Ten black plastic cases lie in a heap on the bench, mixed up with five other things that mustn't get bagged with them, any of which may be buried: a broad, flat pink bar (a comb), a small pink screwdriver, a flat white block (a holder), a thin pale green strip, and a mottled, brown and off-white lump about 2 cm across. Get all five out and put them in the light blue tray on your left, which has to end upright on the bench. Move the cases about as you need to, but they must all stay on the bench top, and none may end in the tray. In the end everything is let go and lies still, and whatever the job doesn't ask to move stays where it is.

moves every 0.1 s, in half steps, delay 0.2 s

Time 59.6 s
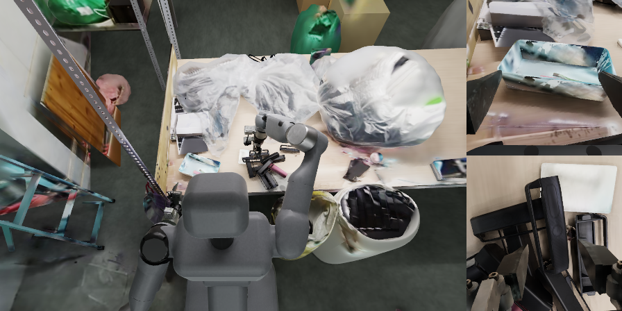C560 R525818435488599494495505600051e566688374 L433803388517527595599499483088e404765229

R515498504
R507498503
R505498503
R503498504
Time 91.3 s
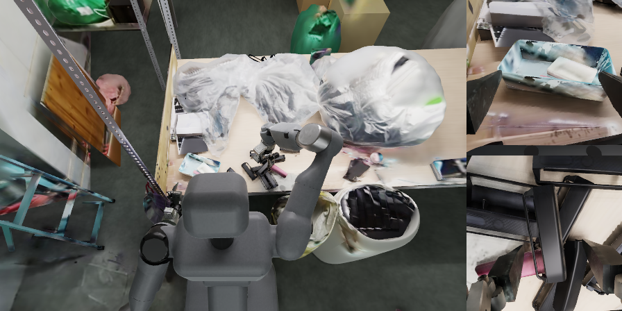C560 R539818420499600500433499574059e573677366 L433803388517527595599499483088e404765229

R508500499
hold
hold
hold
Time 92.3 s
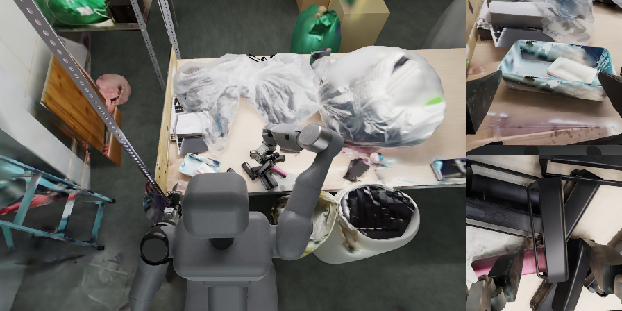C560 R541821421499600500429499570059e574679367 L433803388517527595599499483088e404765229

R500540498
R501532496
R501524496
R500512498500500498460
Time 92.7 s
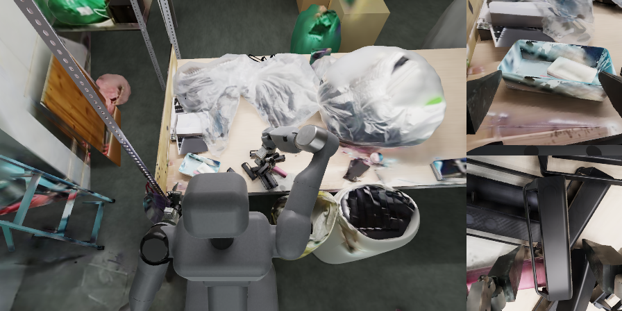C560 R541828421499600500429499570059e573684369 L433803388517527595599499483088e404765229

R500506498500500498460e506510501
R500502498500500500460e508508499
R497502496500502502460
R497502496500500500460
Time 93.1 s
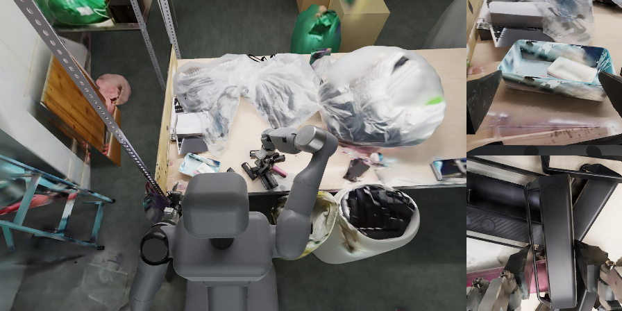C560 R541830421500600500429500570042e573685370 L433803388517527595599499483088e404765229

R497502496498500500460
R497484496
R500466498
R498446502
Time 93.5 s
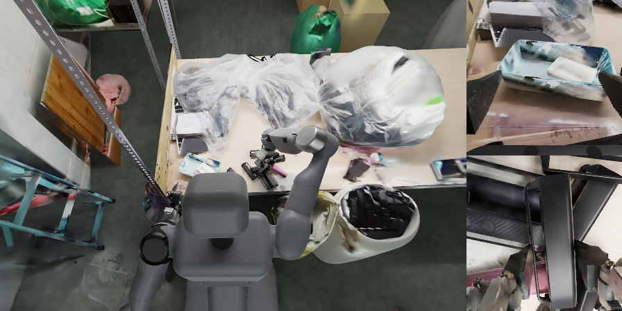C560 R541830420500600500429500570042e574685369 L433803388517527595599499483088e404765229

R499438504
R496460503
R496484503e513496492
Re511504496
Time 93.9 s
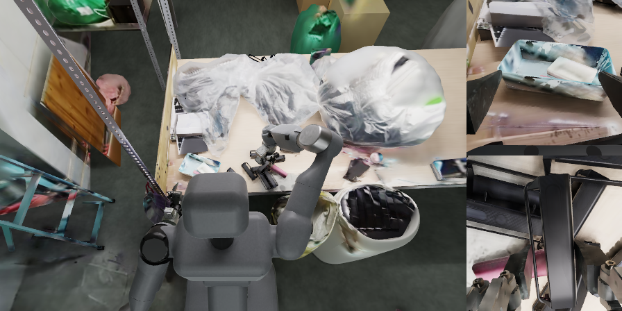C560 R541822420500600499429501570042e575680367 L433803388517527595599499483088e404765229

hold
hold
hold
hold
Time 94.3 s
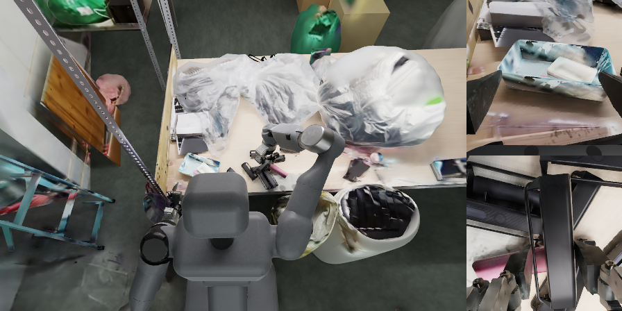C560 R541820420500600500429500571042e576680366 L433803388517527595599499483088e404765229

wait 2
R525500504500512502490
R548500508498526502490
R569500511499534504490
R572498516501534504490
R575500514499536504490
R574498516499536504490e553524475
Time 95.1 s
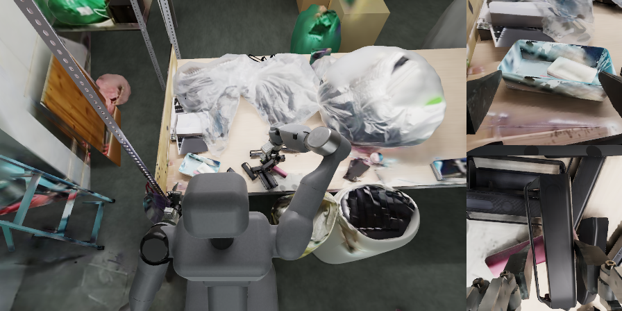C560 R549820421497600499442499582042e582682363 L433803388517527595599499483088e404765229

R576500515499536504490e553526475
R567502515499536506490
R570502516501536506490
R574504516501536504490
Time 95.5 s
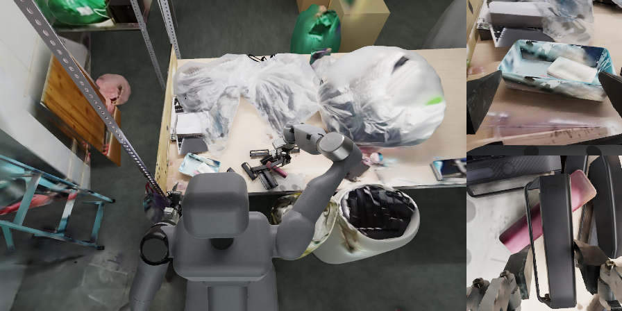C560 R564820423493600499464499593042e591686359 L433803388517527595599499483088e404765229

R575508514499538504490
R573510514499536504490
R573514512499536504490e533536482
R569516511499536504490e530538485
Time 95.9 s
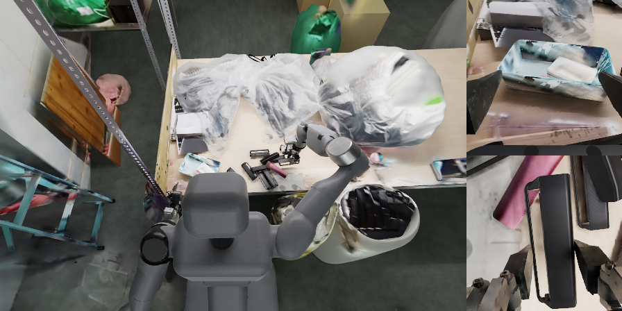C560 R575821426490599500486498599042e597689356 L433803388517527595599499483088e404765229

R538510510499524504490
R524520508500512500490
R515530508500506500490
R517534503500506500490
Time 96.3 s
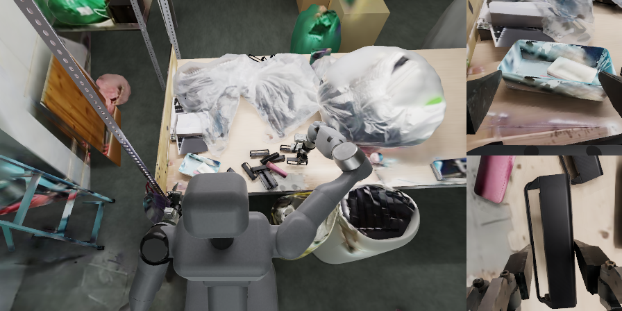C560 R587824427487599501508500600042e602694353 L433803388517527595599499483088e404765229

R511520504
R505516505
R501516506
R501518504
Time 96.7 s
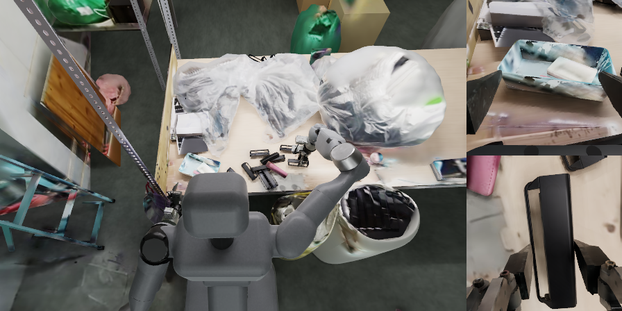C560 R590829427488599501512500599042e602698355 L433803388517527595599499483088e404765229

R499516504e502518502
R501514506e502518502
R501514504
R502514502
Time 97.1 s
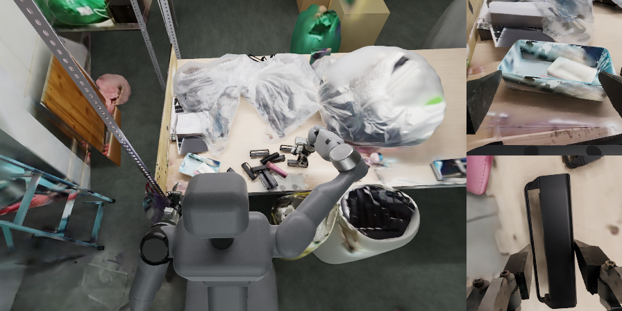C560 R590833428488599502512500599042e601701355 L433803388517527595599499483088e404765229

R501508504500500502514
R499502504500500502514
R501498506500500500512
R499498504500500500505
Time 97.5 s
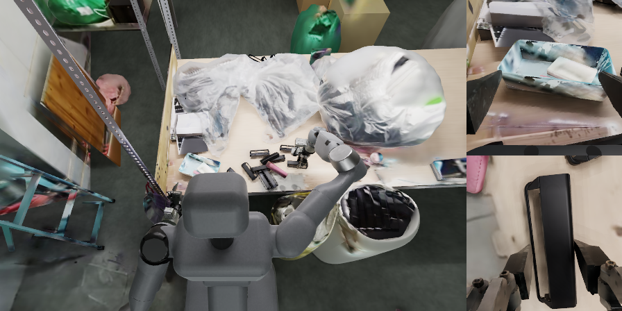C560 R590835428487599501512500599046e601703356 L433803388517527595599499483088e404765229

hold
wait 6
R500480498
R497458496
R486448492502506502500
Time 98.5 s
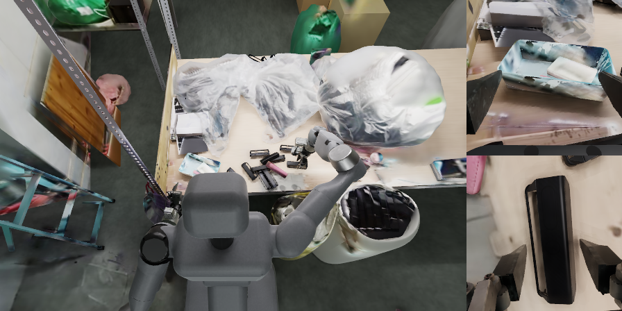C560 R590834428487599501512500599054e602702356 L433803388517527595599499483088e404765229

R478452488503512506500
R464468478504520513500
R459480475507526517500
R450490466507528519500e552512434
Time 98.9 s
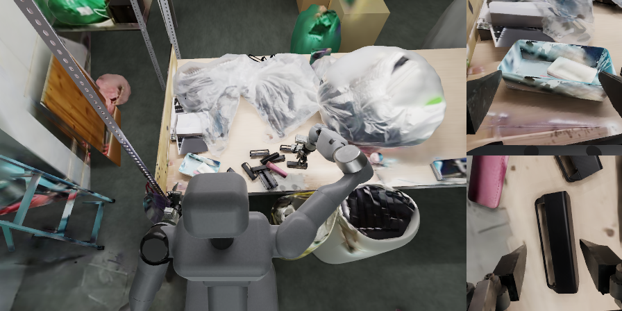C560 R587826427485599502516500599054e604698352 L433803388517527595599499483088e404765229

R443492465507528519500e551520432
R444494467507524519500
R453494472505520515500
R461496476504516511500
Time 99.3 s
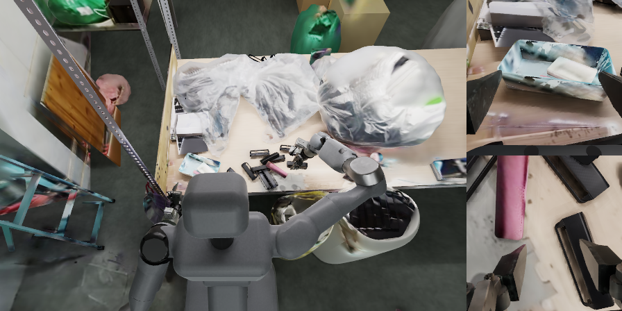C560 R577824421474596513538498592054e614699339 L433803388517527595599499483088e404765229

R478496488503508508500
R482496489501508506500
R483496493503510506500
R480498489503508506500
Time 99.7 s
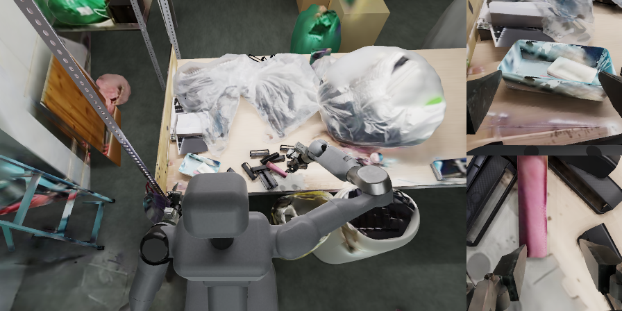C560 R572824417469593517546499589054e618701332 L433803388517527595599499483088e404765229

R484498489501506506500
R484498491501506506500
R486498490503508504500
R486500488501508504500
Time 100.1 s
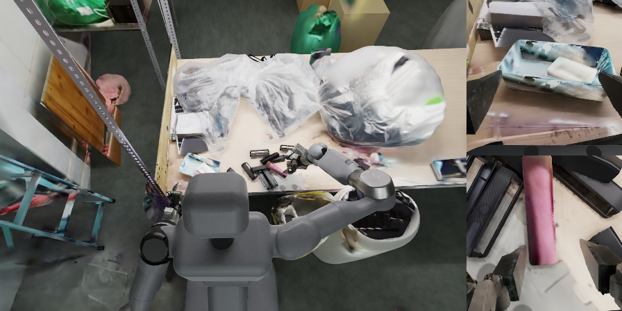C560 R569823416467592521552500586054e620702329 L433803388517527595599499483088e404765229

R488498490
R495498497
hold
hold
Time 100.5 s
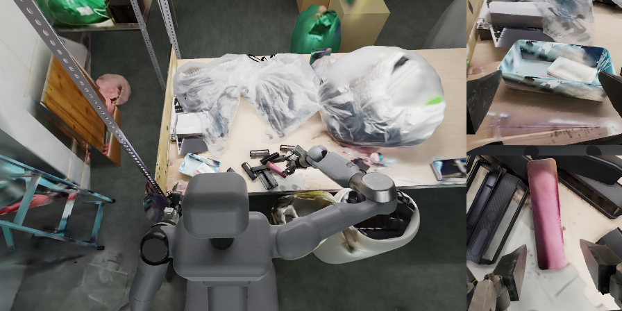C560 R566823414465591523556500583054e621703327 L433803388517527595599499483088e404765229

hold
R494514503
R489528508
R487536506
R489536506
R489534506
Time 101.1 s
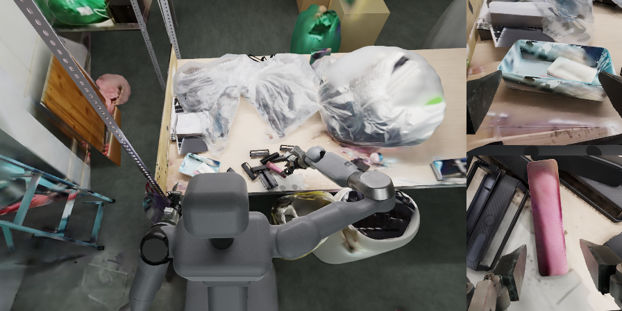C560 R564826415465591524556500583054e620704329 L433803388517527595599499483088e404765229

R489534506
R493528505
R494522503
R498512502500500500460
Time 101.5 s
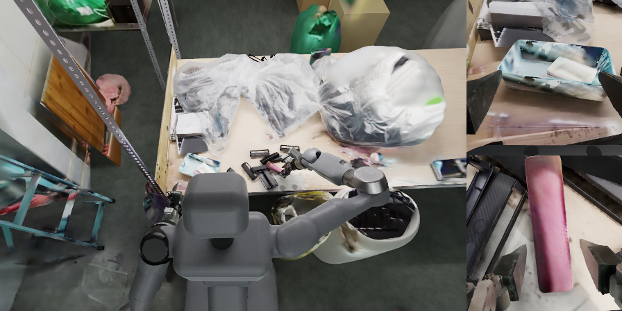C560 R562832417465591523556500583054e618705334 L433803388517527595599499483088e404765229

R500504502500500500460
R502502502502500500460
R502502502500500500466
R500502498500500500466
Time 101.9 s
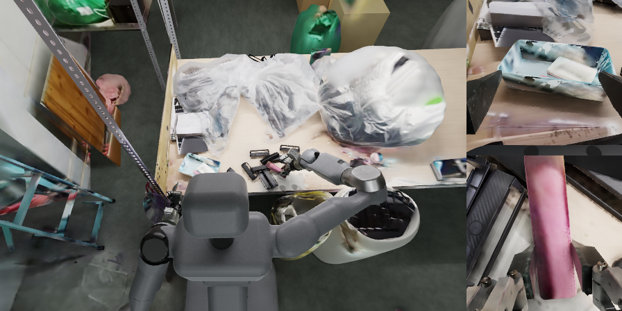C560 R561834417465591523556500583035e617706336 L433803388517527595599499483088e404765229

R500500500500500500466
R502488498
R503476495
R502462498
R498454498
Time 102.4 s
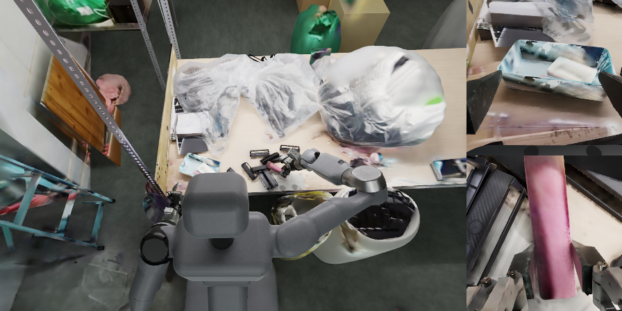C560 R562833417465591524556500583035e617706335 L433803388517527595599499483088e404765229

R492448501
R490444504e511494472
R492464503e509500480
R495482505
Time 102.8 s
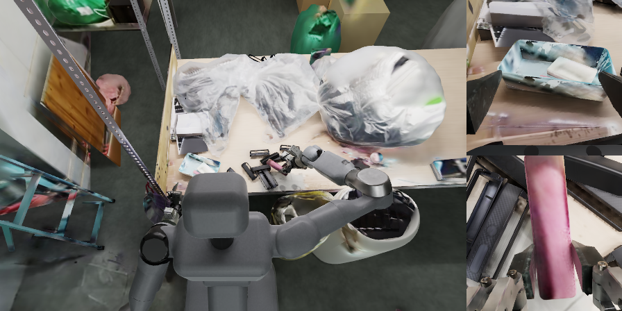C560 R562825416465591523556500583035e619704331 L433803388517527595599499483088e404765229

hold
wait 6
R474500500
R449498501500496498490
R427498500498492498490
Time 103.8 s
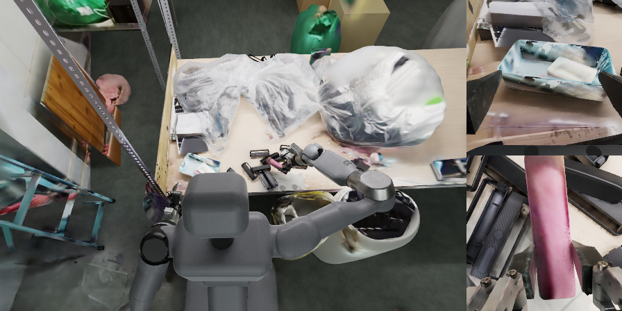C560 R561821417465591524556500583036e620704329 L433803388517527595599499483088e404765229

R423498501498494498490
R423498501500494498490
R422500497500494498490
R423500499497494496490
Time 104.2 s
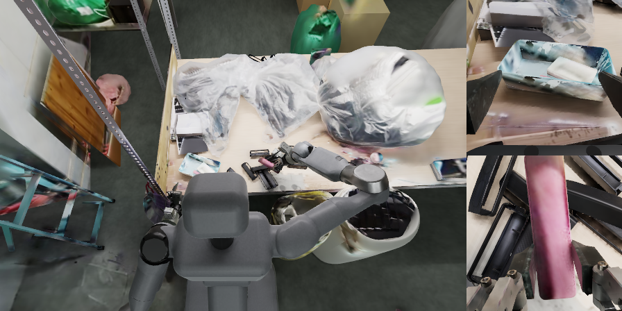C560 R550821417466591522554500584036e617702335 L433803388517527595599499483088e404765229

R423500499497494496490e459482556
R423498501500494498490e456478554
R427498498500494498490
R427498500497494496490
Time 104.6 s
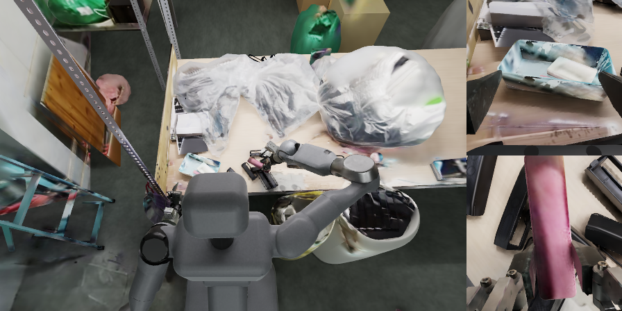C560 R534820418467592520552500586036e611701344 L433803388517527595599499483088e404765229

R423498501497494496490
R423498503500494498490
R425500503500494498490e436474552
R427500502500494498490e428468551
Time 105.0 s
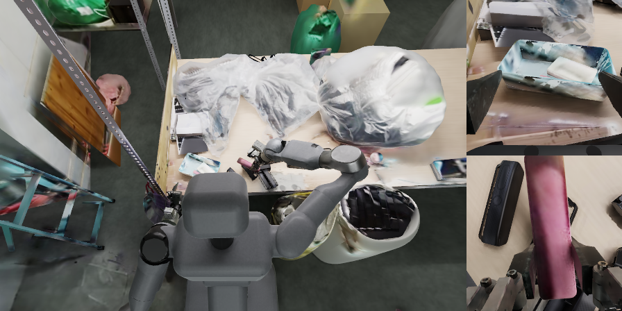C560 R518819418468593518548500588036e601698355 L433803388517527595599499483088e404765229

R432498506501494494490
R432498506499496496490
R426498505500494498490
R426500507500494498490e423480537
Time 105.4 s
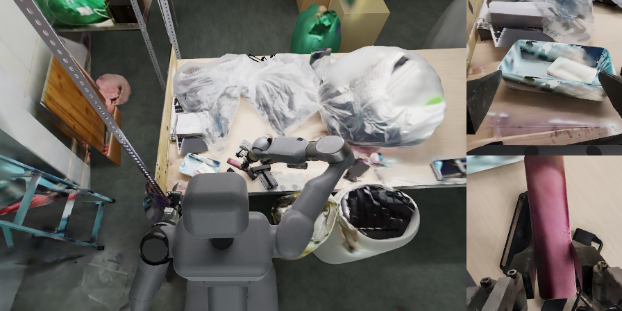C560 R503818418469594516545500589036e589694364 L433803388517527595599499483088e404765229

R426500505499496496490e415474537
R432498507501496494490
R430498508499494496490
R426496507e421486524
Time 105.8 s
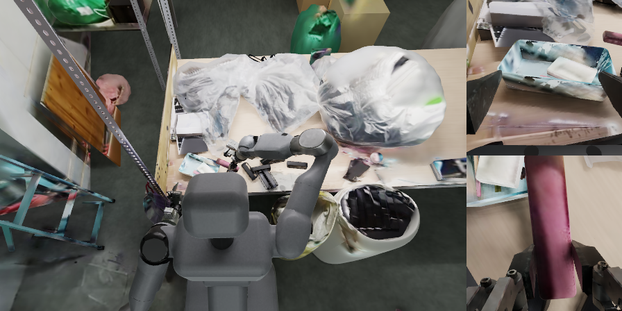C560 R488818418470594514542500591036e575691371 L433803388517527595599499483088e404765229

R424498505500496498490e416482520
R430498508501494496490
R428498508499496496490
R424498505500496498490
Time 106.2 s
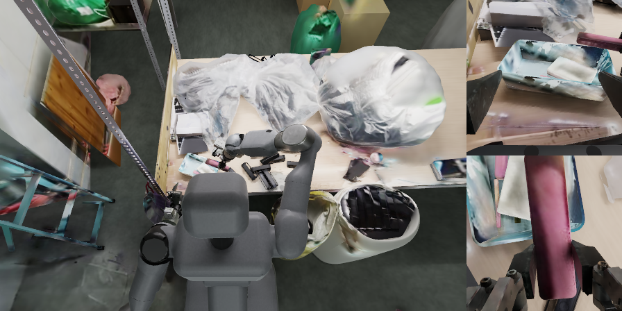C560 R474817418471595512539500592036e560690375 L433803388517527595599499483088e404765229

R425500503500494498490
R454502502e446496505
R466516504e454504504
R477528506
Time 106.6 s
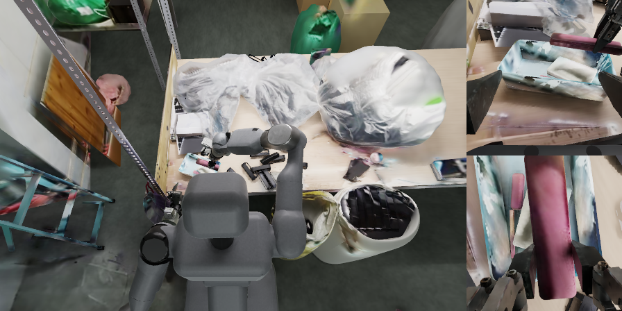C560 R462817419472595511536500593036e549691378 L433803388517527595599499483088e404765229

R474532502
R484526501500498498490
R494522503
R499522504
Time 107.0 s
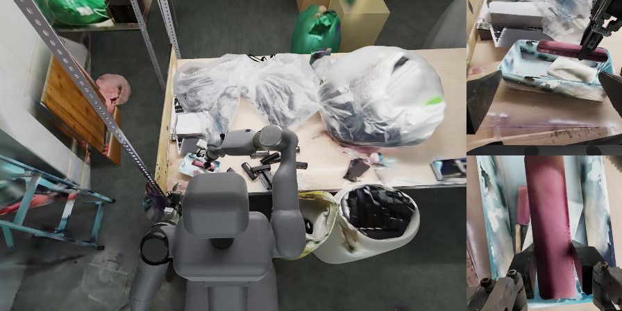C560 R455821419472596511535500594036e542693379 L433803388517527595599499483088e404765229

R500524500
R500522500
R502520502
R503520504
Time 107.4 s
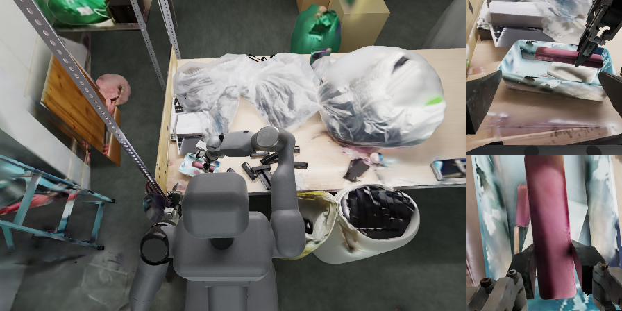C560 R454824419473596510534500594036e540695380 L433803388517527595599499483088e404765229

R500520502
R500514502
R500508502500502500514
R501504504500502500512
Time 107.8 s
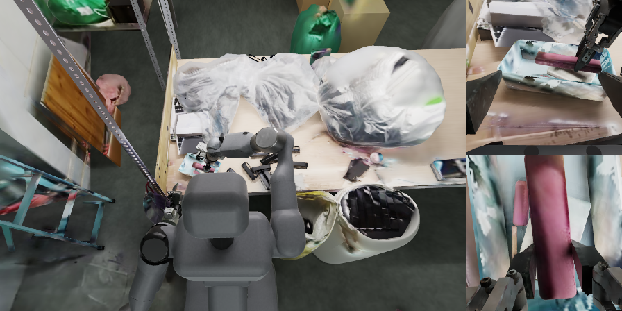C560 R454827419473596510534500594036e539697380 L433803388517527595599499483088e404765229

R500502502500500500510
hold
hold
hold
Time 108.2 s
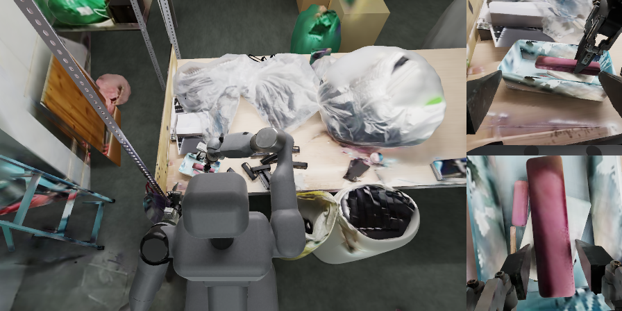C560 R454828419473596510535500594046e539698380 L433803388517527595599499483088e404765229

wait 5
R500476500
R500450500
R500426502
R500420502
R508422499
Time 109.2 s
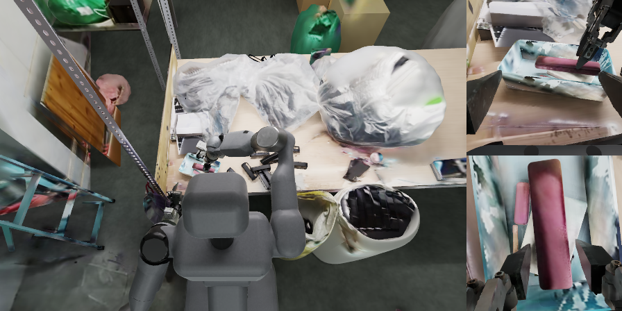C560 R455822419473596510535500594046e540694379 L433803388517527595599499483088e404765229

R513424496
R527428493
R535432492
R543440491
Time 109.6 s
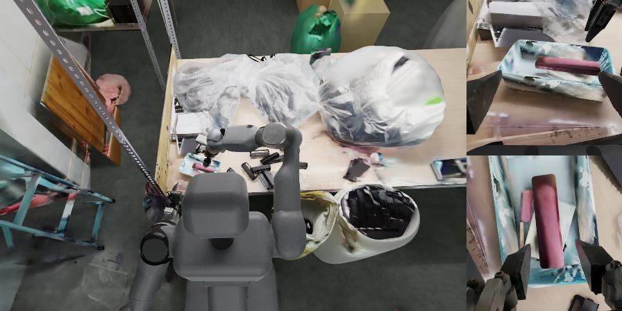C560 R457808419473596510535500594046e545684376 L433803388517527595599499483088e404765229

R545444488e525434465
R527466493e508450474
R516486501
R504500497
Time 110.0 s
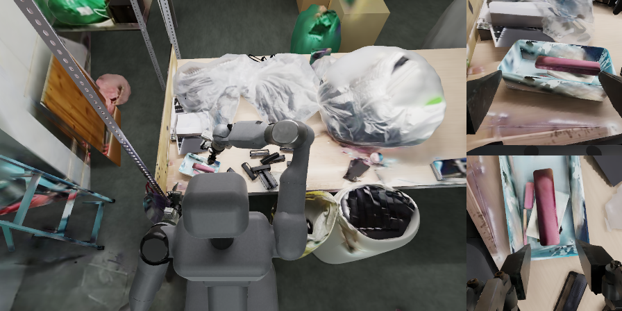C560 R464798417472596510535500594046e551675371 L433803388517527595599499483088e404765229

hold
hold
hold
hold
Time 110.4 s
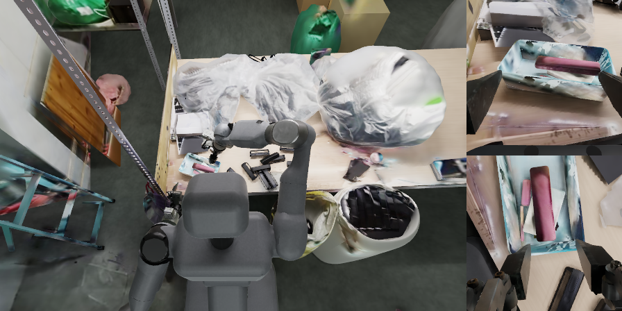C560 R466797417473596510535500594046e551673370 L433803388517527595599499483088e404765229

hold
hold
hold
hold
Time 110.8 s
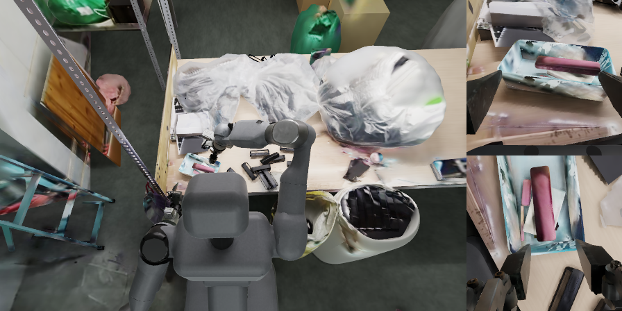C560 R466797417473596510535500594046e551673370 L433803388517527595599499483088e404765229

hold
hold
hold
hold
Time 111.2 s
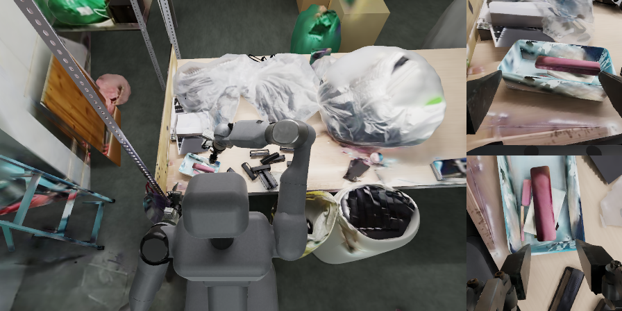C560 R466797417473596510535500594046e551673370 L433803388517527595599499483088e404765229

hold
hold
hold
hold
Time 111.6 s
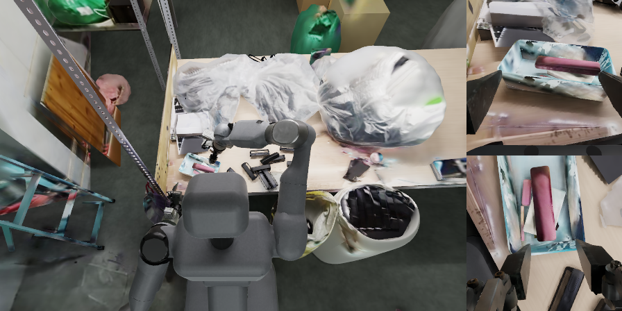C560 R466797417473596510535500594046e551673370 L433803388517527595599499483088e404765229

done
